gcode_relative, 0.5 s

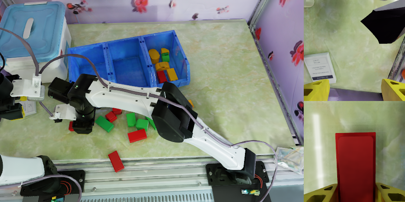R 190 218 35, -2 29 -96, 100 2 -1, 31. L 200 371 169, -1 0 -100, -99 -16 1, 51. Camera -106 -15 707, 50 -2 -87, -5 -100 0

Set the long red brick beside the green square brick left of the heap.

T1 G91 G1 X0.0 Y0.5 Z-8.6 A0.2 B0.1 C-0.2 S0.0
